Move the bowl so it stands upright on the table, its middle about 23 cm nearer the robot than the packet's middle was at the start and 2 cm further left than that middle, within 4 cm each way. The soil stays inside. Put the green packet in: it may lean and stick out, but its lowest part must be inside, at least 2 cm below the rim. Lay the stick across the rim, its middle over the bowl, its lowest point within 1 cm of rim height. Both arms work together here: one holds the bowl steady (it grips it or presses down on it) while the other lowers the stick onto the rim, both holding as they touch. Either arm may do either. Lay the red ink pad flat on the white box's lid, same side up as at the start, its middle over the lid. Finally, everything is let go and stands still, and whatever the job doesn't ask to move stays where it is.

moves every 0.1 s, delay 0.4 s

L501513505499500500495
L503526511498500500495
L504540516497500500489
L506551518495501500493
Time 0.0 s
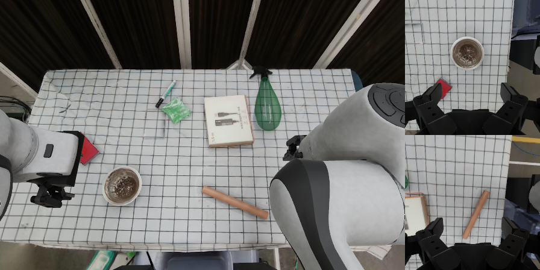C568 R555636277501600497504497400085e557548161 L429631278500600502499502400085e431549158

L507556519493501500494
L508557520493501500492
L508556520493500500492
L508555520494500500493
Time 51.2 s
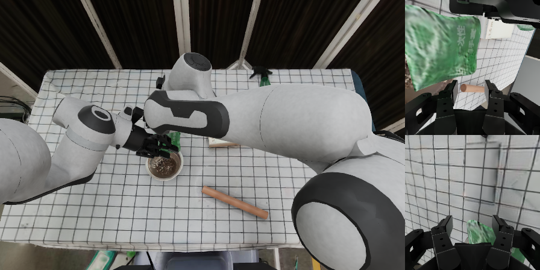C568 R463684329458590490590542505058e552568257 L477680304575565487566428521039e432550232

R496522458495502492500 L487504481494495493500
R497528467496502492500 L487509492492494492500
R498530476497501491500 L488513502491494492500
R499526484498502492500 L490516509491494494500
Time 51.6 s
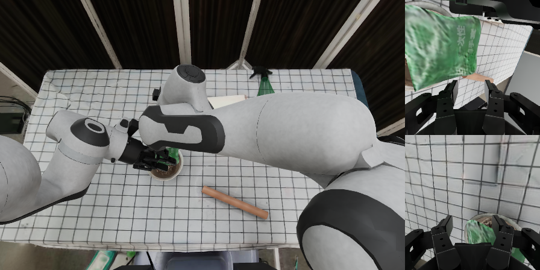C568 R462684320461591488592540504058e551565254 L477679295577562484564427523039e431548228

R499523490498502493500 L492517514492495495500
R496517493498502496500 L492514515496495497500
R494512494498502498500 L491511515498496499500
R492509494498502499500 L490509514500496501500
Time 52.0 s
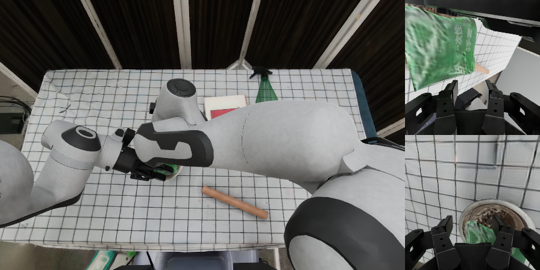C568 R462691312468594486594533504058e547564253 L475680289582554480557425533039e429549230

R491506494497502499500 L489506513501497501500
R491508497497502499500 L490504510502497502500
R491510500497502499500 L490503507502497502500
R491511503497502499500 L490503507502497502500
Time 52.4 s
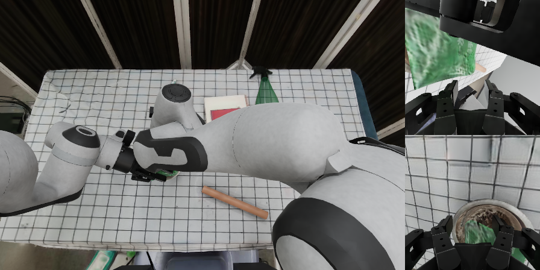C568 R463695312471595487595530504058e545565253 L475682289585549478553425539039e428552235

R491512505497502499500 L490503506502497502500
R491510506497502499500 L491499503502497502500
R491507506497502500500 L493495498502498502500
R491500506497502500500 L494487494502498502500
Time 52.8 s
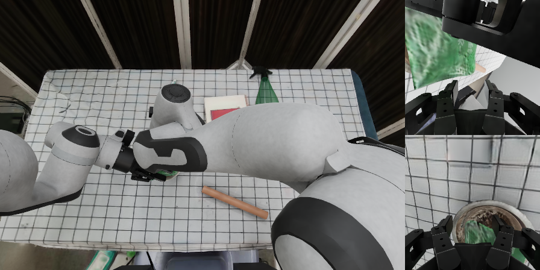C568 R462695312472595487596529504058e545565253 L475682289585549478553425539039e427552236

R492494506497502500500 L494480489502498502500
R495481507496508499500 L488478491503502504500
R497468508496513498500 L481479491504505507500
R505458505495520498500 L480485493505511511500
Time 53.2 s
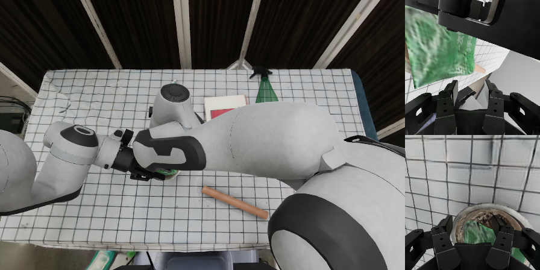C568 R462696313472595486596529504058e544566254 L474682290585549479553425539039e427552235

R513450501494524498500 L483490498507515513500
R513459498495519499500 L489494499505512510500
R523468488495520499500 L494498504507514511500
R530477479494522499500 L496501504508516512500
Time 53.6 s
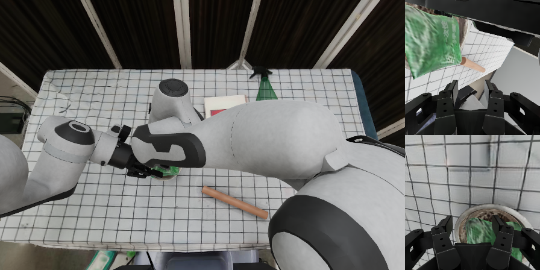C568 R462691315473595486596527495058e545564252 L471677291581553477558426534039e428550231

R526486479494518499500 L497503503507513511500
R530491476495520499500 L498503506509514511500
R531492475495522499500 L497504507510515511500
R524493479496519500500 L496504505509513509500
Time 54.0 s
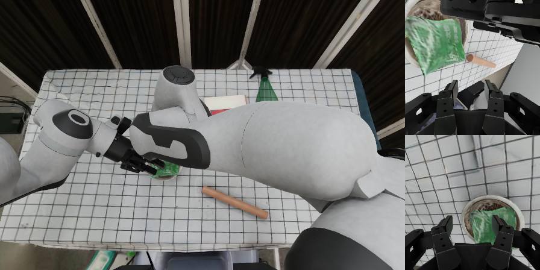C568 R466681315472595488594525478058e546558245 L468675292573561470567430522039e429549229

R528493478496520500500 L497503506510514509505
R530493477496523500500 L497504507512516509505
R524493482497519500500 L497504506511514507500
R528493480497521500500 L498503507512516507500
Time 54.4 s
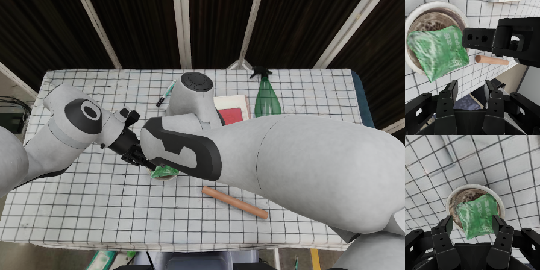C568 R476680309471595487589521460058e548553238 L468675295563570466576435507039e431549229

R530492478497523501500 L497504508514518507500
R523492483498519501500 L496504506512515505500
R528492481498520501500 L497503507513516505500
R530491479497523501500 L496503508515518504500
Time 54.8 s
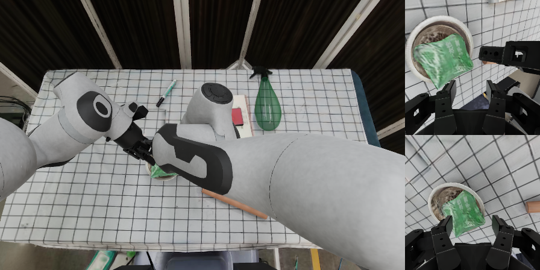C568 R485680303470594487581518444058e549549230 L469675298553577465581441491044e432549229

R523491484498519501500 L496502506513515504500
R527491482498520501500 L497501506514516503500
R530491480497523501500 L497501507515518503500
R524491484498519502500 L496500505513516502500
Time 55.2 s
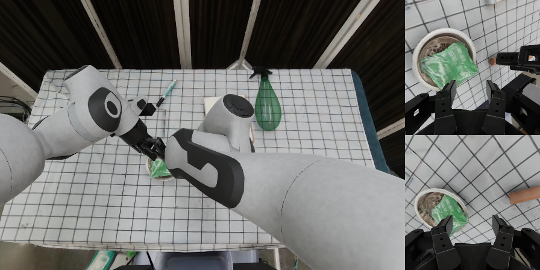C568 R495680296466593489567515427058e549545221 L469676302542584467581448471044e434549229

R528491482498520502500 L496500505514517502500
R530490481497522503500 L496500507516518501500
R523490485498518503500 L496499504513515501500
R526489482497520503500 L496499504514516501505
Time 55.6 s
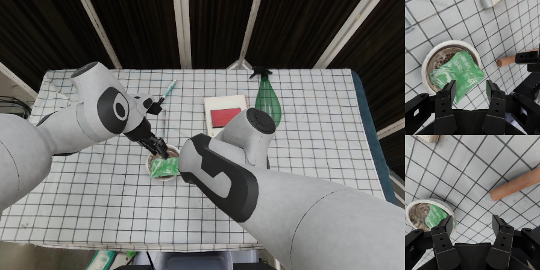C568 R502681291464593491554513417058e548543214 L469677305537588471577453456044e435549229

R528489481497522504500 L496500504515518500505
R521489485498519504500 L495500501513516500500
R525488483498520505500 L495501501514517499500
R527488481498522506500 L495502501515518498500
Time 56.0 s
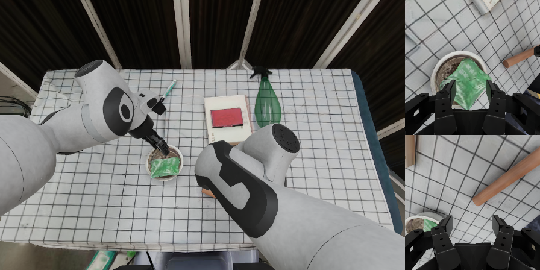C568 R512681285462592494538510408058e547542206 L470677309534591477570459441045e435549229

R521488486499519505500 L495502498513515499500
R524488484499520505500 L496503499513515497500
R526488483499522506500 L497503500514517495500
R519488487500519506500 L497503499512514495500
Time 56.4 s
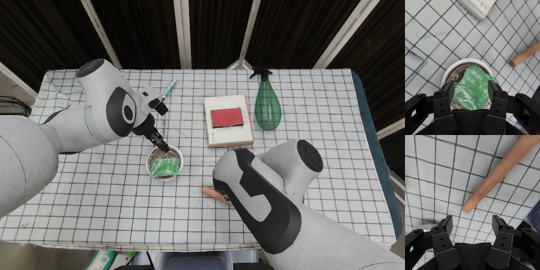C568 R521681279460592498520507402058e546541198 L470677313532593483559466427049e436549229

R520493487500519506500 L496504499511514495500
R518497489500519506500 L496506499511513494500
R516499490500518506500 L497507500511513494500
R511498495501514506500 L496507498508510496500
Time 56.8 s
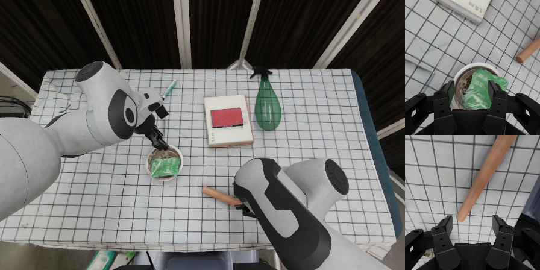C568 R530681273458591503502504400058e546542190 L470678316533594489545474415049e436549229

R506501500502512505500 L496509497507508496500
R503503502502511505500 L497509497506508496500
R502506501502510504500e476504507 L497510497506507496500
R501508500501508503500e475504509 L497510497506506497500
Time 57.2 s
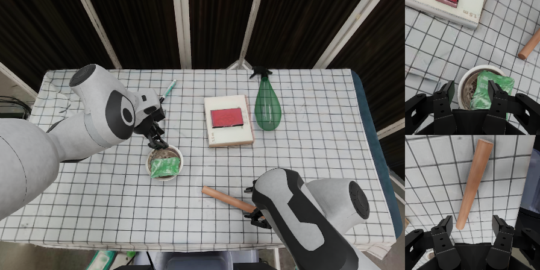C568 R537683268456589508486501401058e545542185 L470678318538592493533480408049e435549229

R500507500501507503500 L497510498505506497500
R499506501502506503500 L497509497505506497500
R498506501502506504500 L497509497505505497500
R497506501502506504500 L497509498505505497500
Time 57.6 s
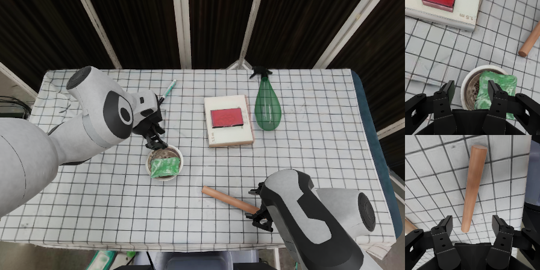C568 R539685267455588513474501403058e541543187 L470679319541591494525483405049e434549230

R497504502502504504500 L497508498504504498500
R495502503502503504500 L497507497503503499500
R494500504502502504500 L497506498503501500500
R493499504502501503500e505498504 L497505498
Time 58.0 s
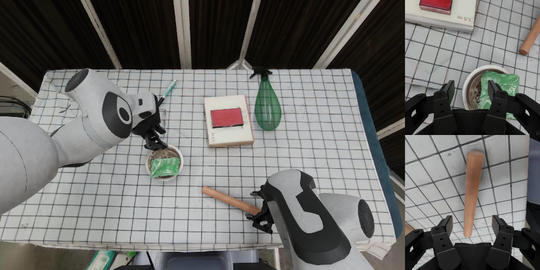C568 R541687266455588515469501405058e536544189 L471679319543590495520485403049e434549230

R493498504502501503500e506498503 L497505498
R493498504502501503500 L497505496
R493498504502501503500 L497505495
R495499503e506498503 L498503496
